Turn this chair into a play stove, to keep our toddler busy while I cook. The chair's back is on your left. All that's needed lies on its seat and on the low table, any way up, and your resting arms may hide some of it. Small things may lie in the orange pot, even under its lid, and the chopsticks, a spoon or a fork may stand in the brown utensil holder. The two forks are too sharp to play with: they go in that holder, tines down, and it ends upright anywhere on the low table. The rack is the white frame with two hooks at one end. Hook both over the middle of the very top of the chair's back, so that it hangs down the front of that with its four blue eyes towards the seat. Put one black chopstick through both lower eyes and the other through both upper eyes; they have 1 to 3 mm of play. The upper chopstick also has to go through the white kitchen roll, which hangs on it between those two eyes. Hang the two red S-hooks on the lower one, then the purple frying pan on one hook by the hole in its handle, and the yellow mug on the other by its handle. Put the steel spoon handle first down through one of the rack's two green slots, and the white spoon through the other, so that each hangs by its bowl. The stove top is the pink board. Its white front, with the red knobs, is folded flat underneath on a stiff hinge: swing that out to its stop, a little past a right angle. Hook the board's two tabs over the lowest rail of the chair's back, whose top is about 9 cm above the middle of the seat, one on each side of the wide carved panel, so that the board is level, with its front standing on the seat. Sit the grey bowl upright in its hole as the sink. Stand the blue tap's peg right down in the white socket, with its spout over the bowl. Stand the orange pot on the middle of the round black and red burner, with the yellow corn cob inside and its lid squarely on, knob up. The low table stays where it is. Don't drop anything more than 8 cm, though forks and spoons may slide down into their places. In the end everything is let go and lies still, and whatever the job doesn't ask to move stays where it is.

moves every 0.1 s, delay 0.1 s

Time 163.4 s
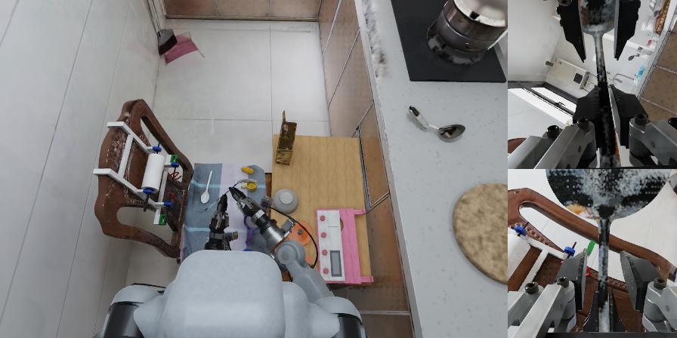C567 R485771349434505575542585531032e579765212 L478775343520457588543585532009e404765223

R497501502500500500469e494502500
R498501500500500500469e495502499
R500500500500500500479
R500500500500500500493
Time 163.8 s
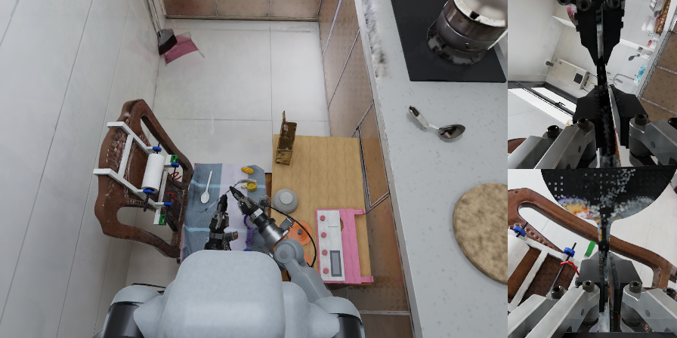C567 R484771349434505575542585531008e577766212 L478775343520457588543585532009e404765223

R500500500500500500493
R500500500500500500493
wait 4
L500500500500500500526
L500500500500500500526
L500500500500500500522
L499500500500500500507
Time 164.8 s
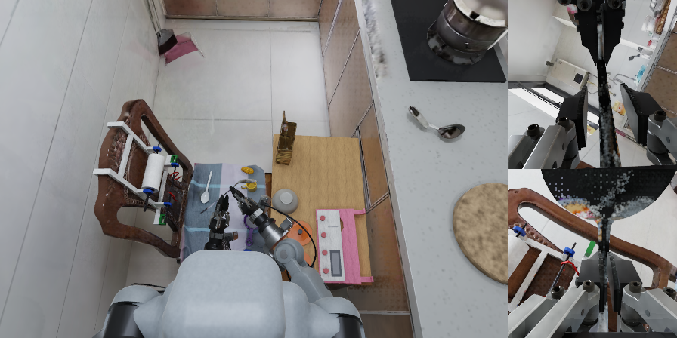C567 R484772349434505575542585531008e577766212 L478775343520457588543585532030e404765223

L499500500
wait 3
L498504493
L497508486
L496511482
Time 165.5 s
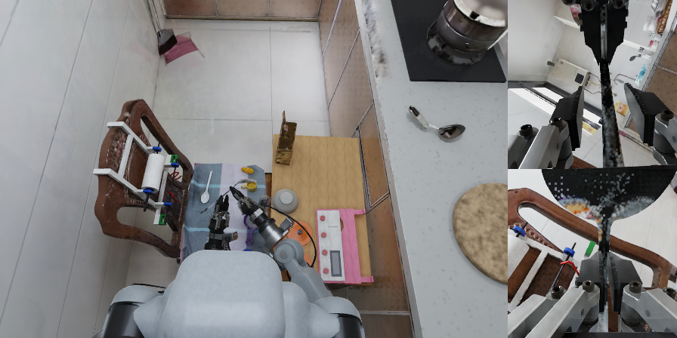C567 R484772349434505575542585531008e577766212 L477775342519456588543584532034e404764222

L497511483
L497510485
L498508488
L499506493
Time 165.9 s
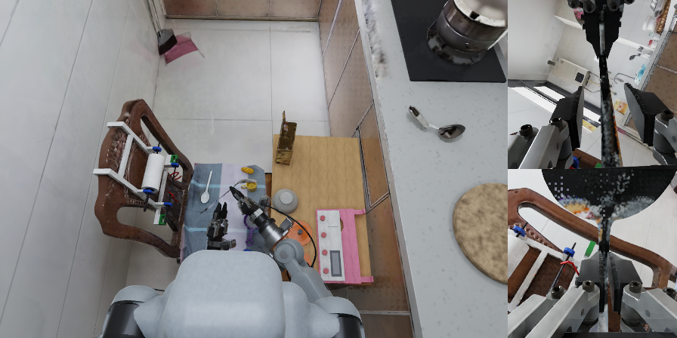C567 R484772349434505575542585531008e577766212 L476778336519457588543584532034e403763219

L500504494
L499504493
L499506491
L499506491
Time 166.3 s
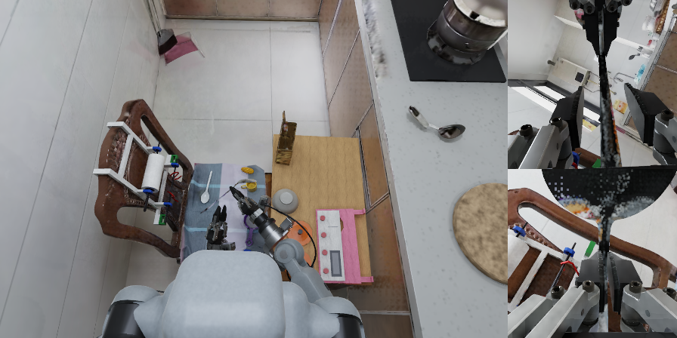C567 R484772349434505575542585531008e577766212 L475779334519457588543584532034e403763218

L499506492
L500504494
L500503497e504500493
L501502498e504500494
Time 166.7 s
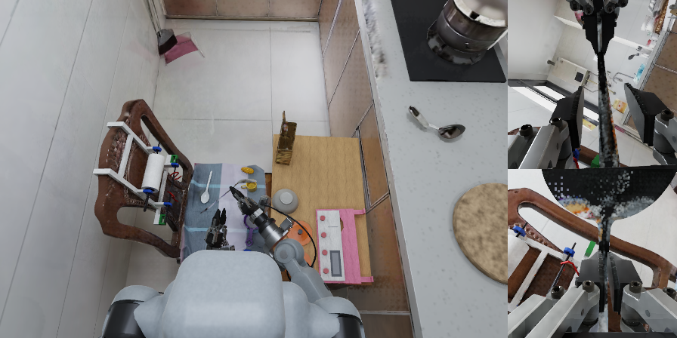C567 R484772349434505575542585531008e577766212 L475781331520457588543584532034e403762217

L499502499
L500502499
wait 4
R496495503502497498493 L496502500496501497500
R493489507504494496493 L493503501493501495500
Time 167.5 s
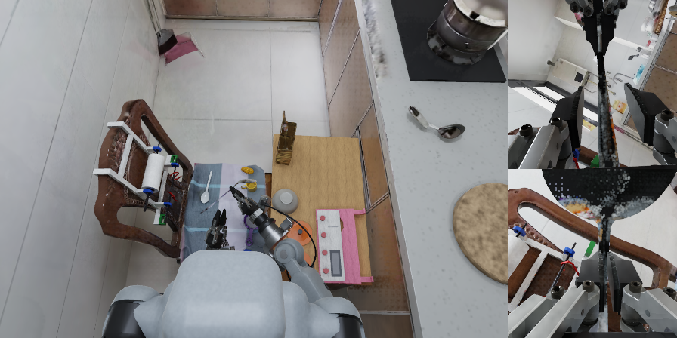C567 R484771350434505575542585532008e578766214 L475781331520458588544585531034e403762215

R489481514508490493493 L488502500490502492500
R486477517510487491493 L485502500487502490500
R485475519510486490493 L483501500486502490500
R485474519510486490493 L484499500487502489500
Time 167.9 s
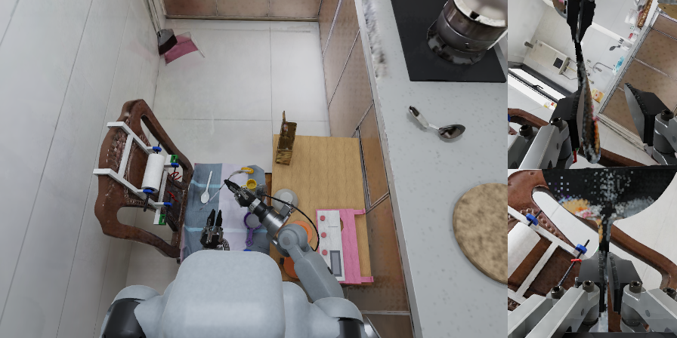C567 R479764354423505564544577547008e582767226 L470784332517471594554583516034e398758212

R485474520510486491493 L484499500487502489500
R485475520510486490493 L484500500486503489500
R483477521510487490493 L484500500487503489500
R481477522510487491493 L485499500487502490500
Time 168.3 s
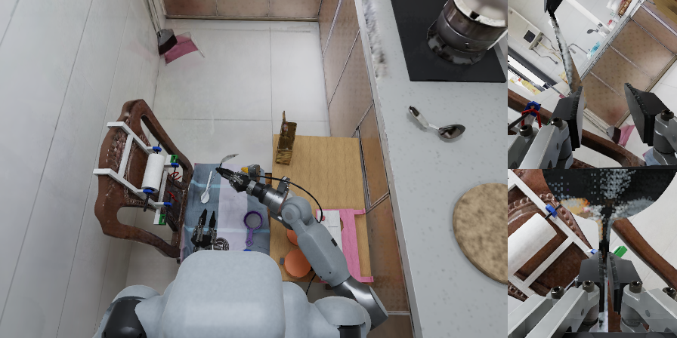C567 R472754361413508548542564565008e586765248 L463786332517487598567574498034e390750208

R487487515506492494493e513481545 L491499500492501494500
R485487516506493495493e512478545 L493496497493501494500
R479490516507490492493 L490500495490501491500
R481486518506491493493 L491498495492502492500
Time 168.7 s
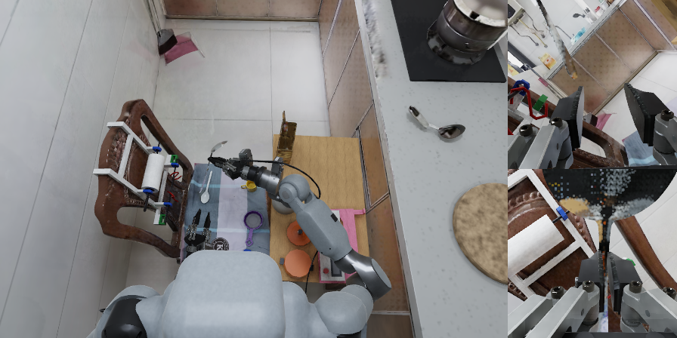C567 R465747367408511537537553577008e588759267 L458787331518500598575565487034e384743207

R480486519506492494493 L493496492493501493500
R476488519506491493493e495470549 L492496488492500492500
R475486520506491494493e495465551 L494496486492500492500
R476486521507491493493 L494495483492500492500
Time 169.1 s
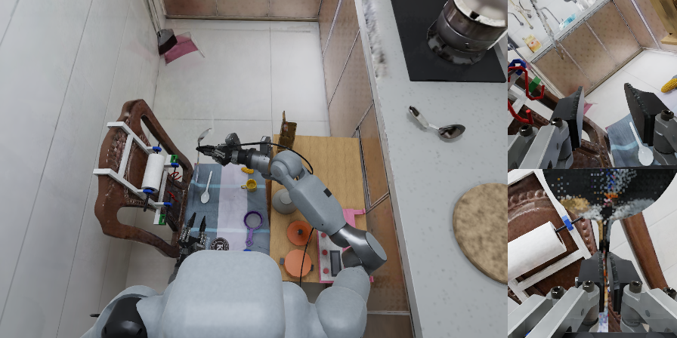C567 R456741374405516526530542585008e584750285 L455786328519509598581554479034e378735206

R474489522507491493493 L494494479491500491500
R474487522506491493493 L495493477492500491500
R476487523506492493493e480458542 L495492475492499491500
R476487524507492493493e478453541 L495492472492498491500
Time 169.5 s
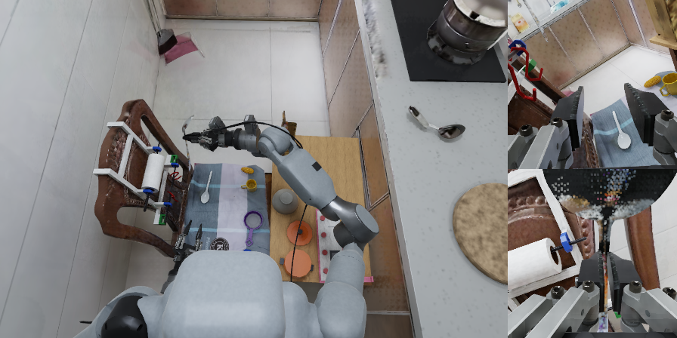C567 R445735381404523514521532592008e577737303 L452785319520518596588541474034e372725204

R476489523507491493493 L496492472492499491500
R473491521505492493493 L496493471491499490500
R472493521505494494493 L495492470491498490500
R474494517504495495493 L496492473492499491500
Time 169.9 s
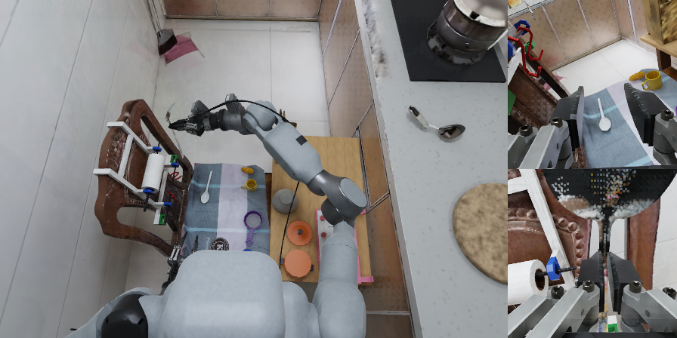C567 R433730388405530504511522597008e565722316 L450782308521526594593526473034e366713205

R481500511502498497493 L496493475493499492500
R486504507e489487506 L496494477493499492500
R489506503e494490504 L497496479494499493500
R490505501 L498496484495499495500
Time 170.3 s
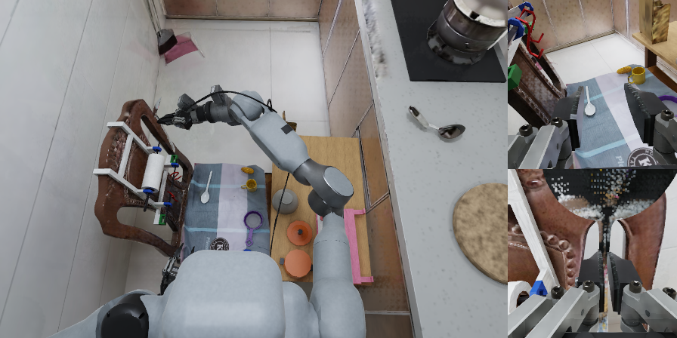C567 R425729391405532502508519598008e556715320 L449779299523532592595512473034e362703210

R492502501 L499497489496499497500
R494504501 L499497491497500497500
R495506502 L498498492498500497500
R495506502e498494502 L498499493498500497500
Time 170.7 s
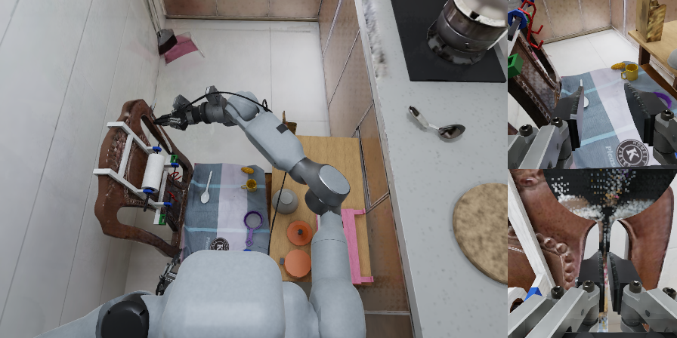C567 R422730391405533502508519598008e553713321 L448778294524535590596506473034e359698214

R496507501e499493502 L499498494498499498500
R497507502 L499498494498499498500
R497506501 L500498494498500498500
R496505501 L500498494498500498500
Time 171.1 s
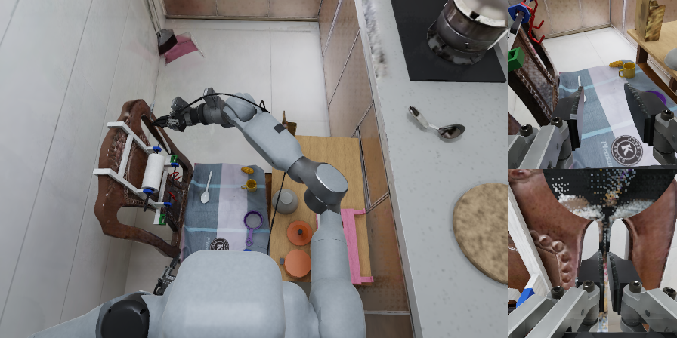C567 R420732391406533502508519598008e552712321 L447778291524537590596502473034e358696216

R498504501 L500499497
R499503501
R501502501
hold
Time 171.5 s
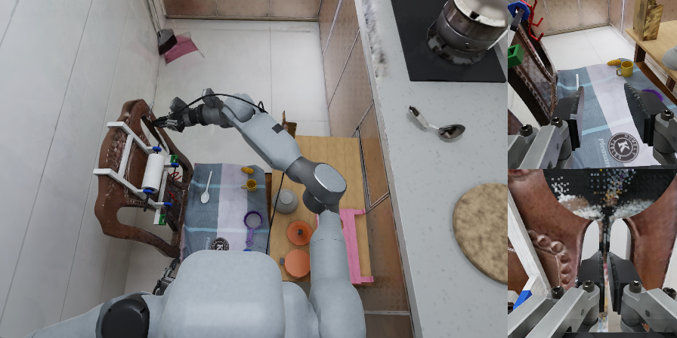C567 R419733391406533502509519598008e551712321 L447778290525538589596500473034e358695217

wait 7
R501507499499500497493
R502515498497499494493
R502519497498499496493
R502520498
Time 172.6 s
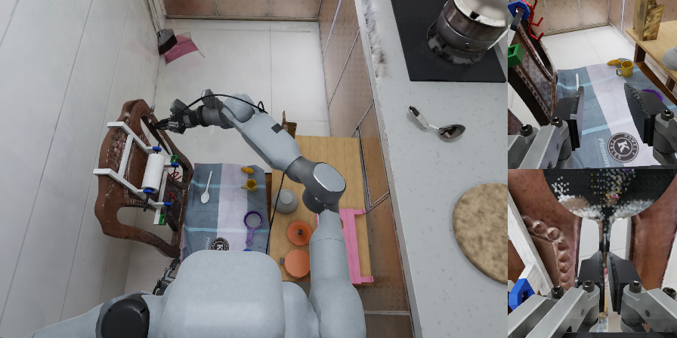C567 R420737390407537501509520597008e551712321 L447778290525538589596500473034e358695217

R503524496
R505525497
R505524497
R504524495
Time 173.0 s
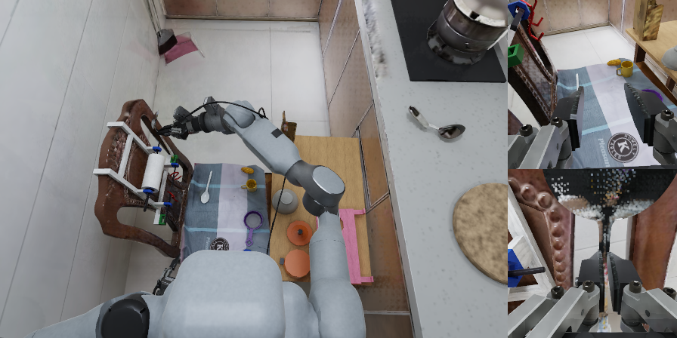C567 R421746389407537501509520597008e552715320 L447778290525538589596500473034e358695217

R504524495
R503523495e504506497
R503523495
R504522496
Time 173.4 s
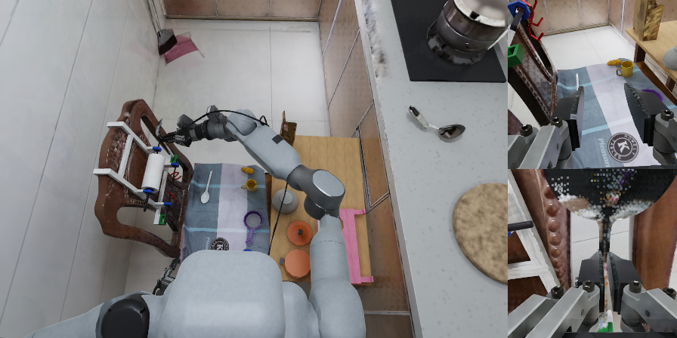C567 R422755387407537501509520598008e553719319 L447778290525538589596500473034e358695217

R503515498
R503512498
R503511498501500500493
R503511498502500500493
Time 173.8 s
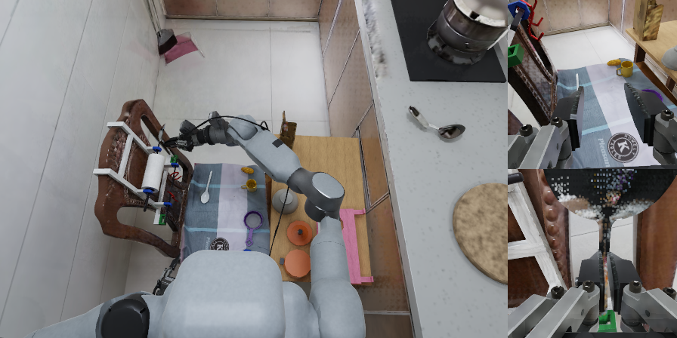C567 R423761386407537501509520598008e554721318 L447778290525538589596500473034e358695217

R502509498
R501505498
R501505498502500502493
R502504497504500503493
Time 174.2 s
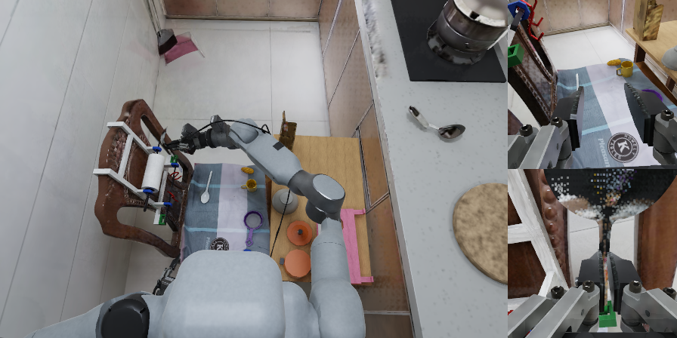C567 R424764385407536501508518598008e555723317 L447778290525538589596500473034e358695217

R503506496503500503493
R503505496503500503493
R501503498
R500501499501500500530
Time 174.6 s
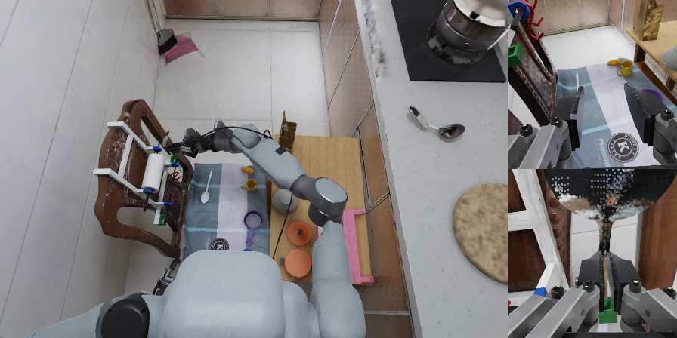C567 R425766384405533503508514599008e557726316 L447778290525538589596500473034e358695217

R499498500501500500530
R500498500500500500525
R501499501500500500508
hold
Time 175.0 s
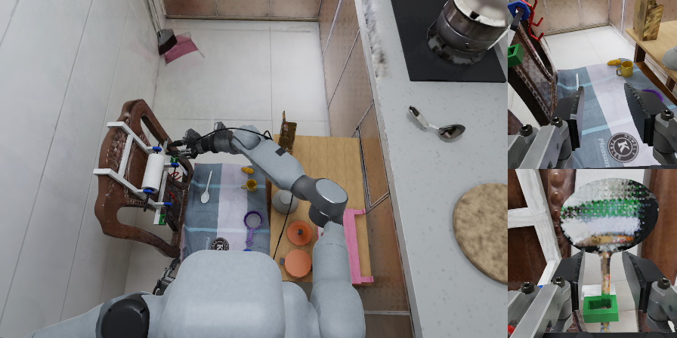C567 R425766384405533503508514599036e557726315 L447778290525538589596500473034e358695217

hold
hold
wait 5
R510496499
R521492499
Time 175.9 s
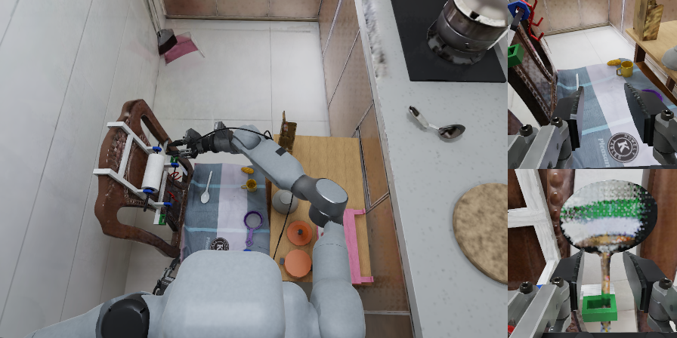C567 R425766384406533503508514599036e558726315 L447778290525538589596500473034e358695217

R532490499
R534489497499501500500
R520493497
R513509499497503499500
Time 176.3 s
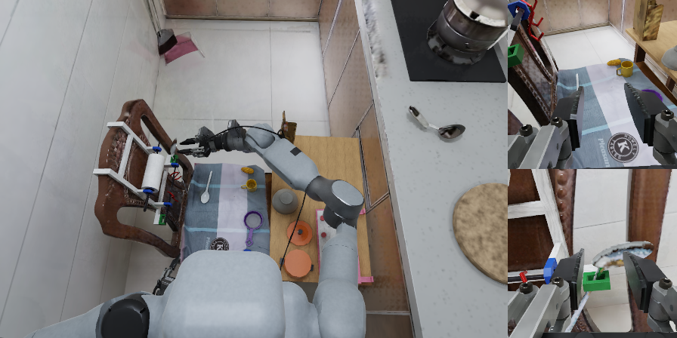C567 R438763384406533504509514599036e568725313 L447778290525538589596500473034e358695217

R513524500495506498500
R521534502493509497500
R513523500495505498500
R508521499495505498500
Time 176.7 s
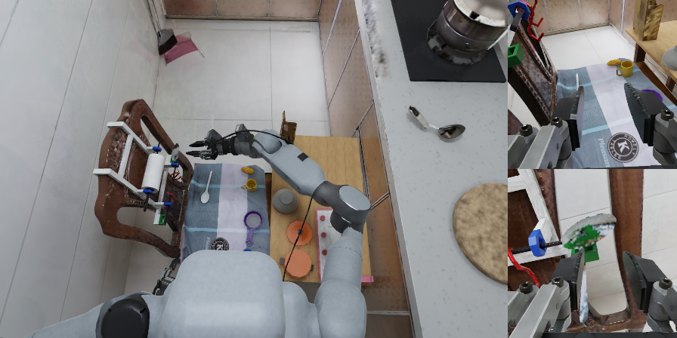C567 R444771386407536510518520596036e573728310 L447778290525538589596500473034e358695217

R510527502494507498500
R515537501493509497500e505520486
R511527500495506498500e503516489
R508524498495506499500
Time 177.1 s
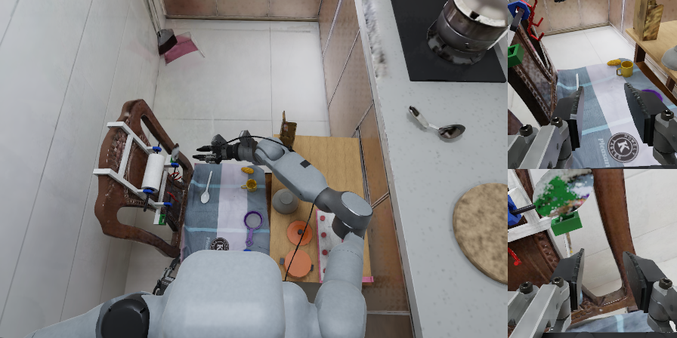C567 R449782387410540516528526592036e575732307 L447778290525538589596500473034e358695217

R509529500494508497500
R511538497493510496500
R507525496496506498500
R504525493496506498500
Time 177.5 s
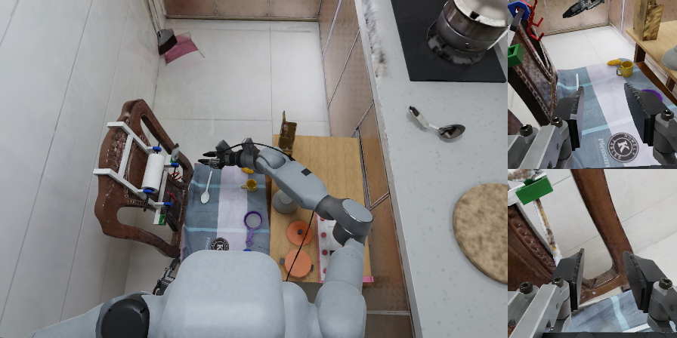C567 R452793388414545523540531586036e576738303 L447778290525538589596500473034e358695217

R506531494495509497500
R506539488494510497500e500524480
R503526490496506498500e499518484
R501524490497507498500
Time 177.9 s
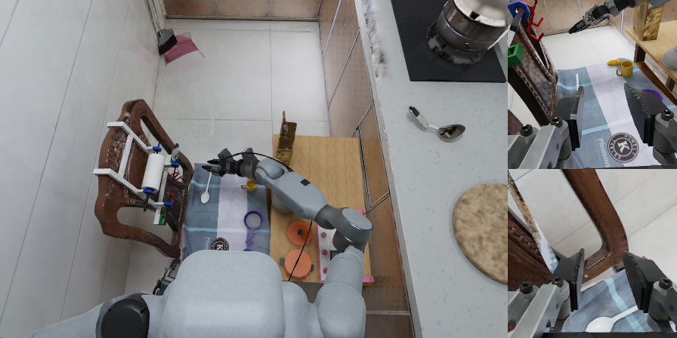C567 R455805386419550530551534579036e577744298 L447778290525538589596500473034e358695217

R501528491497509497500
R500537483495510497500
R499526487497506498500
R497523487497506498500
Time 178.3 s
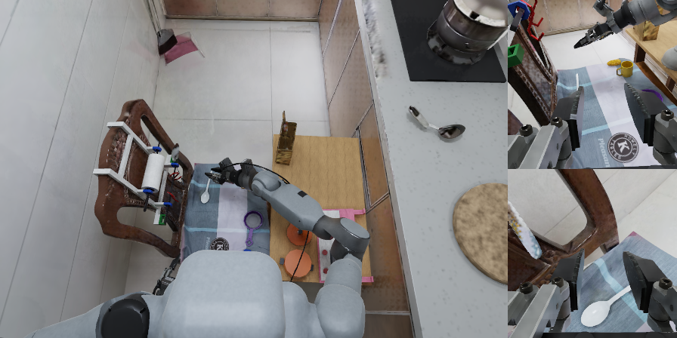C567 R457816383426555538562535571036e576750292 L447778290525538589596500473034e358695217

R500528489497509496500
R498536482496510496500
R497524486497506498500
R497524488497506499500
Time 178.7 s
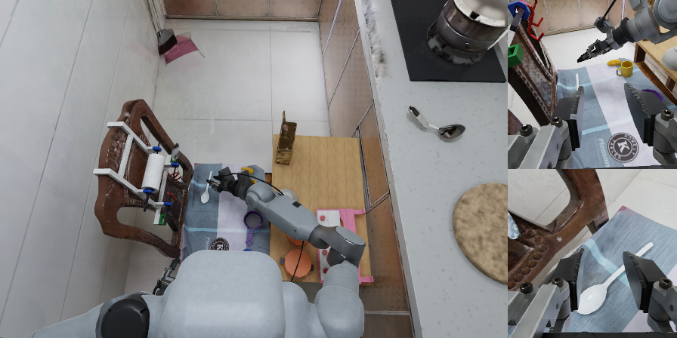C567 R458827379434560544571533561036e574755287 L447778290525538589596500473034e358695217

R500526491497508498500
R499530486496508497500
R500525489497506497500e488513486
R500516493498504499500e491509490
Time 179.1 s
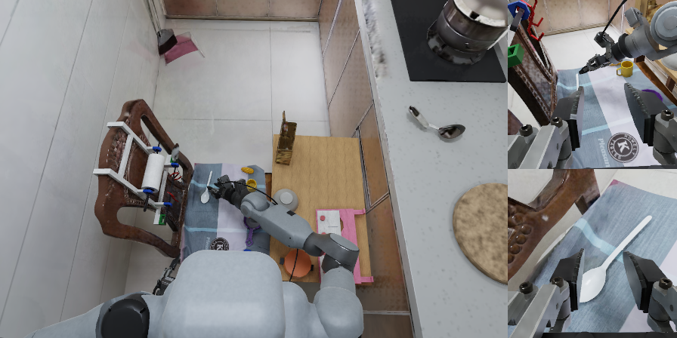C567 R458837376441564549578533553036e570759282 L447778290525538589596500473034e358695217

R501514494498504499500
R502513495498504498500
R498511495498503499500
R499509496
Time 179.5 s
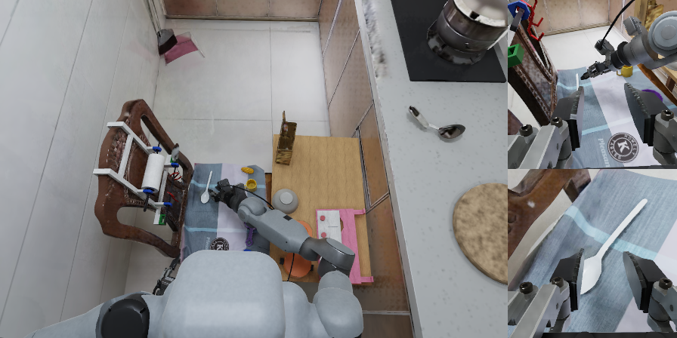C567 R459842374445566550582532548036e567762280 L447778290525538589596500473034e358695217

R501508496499502499500
R501508496
R498507496499502500500
R499507496
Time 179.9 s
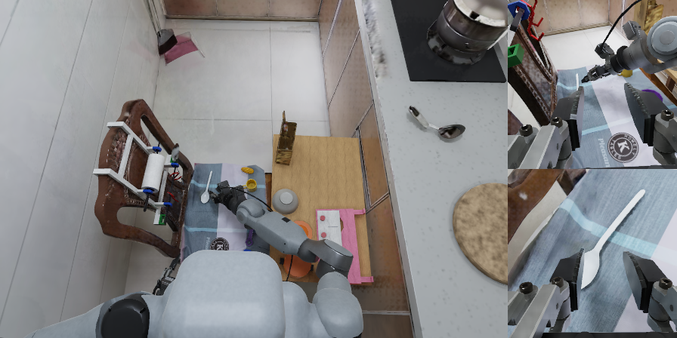C567 R459844373446567551583532546036e566763279 L447778290525538589596500473034e358695217

R499507496499502499500
R500504497
R498501498e501498503
Re502497504
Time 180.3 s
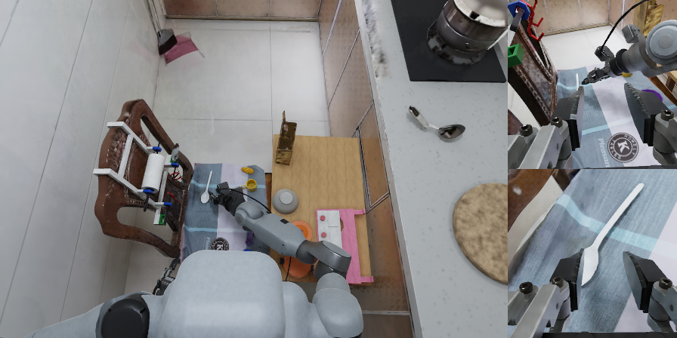C567 R459846372448568552584532543036e565763278 L447778290525538589596500473034e358695217

hold
R501502498
R501502498
R501502498
R501502498
R501502498
hold
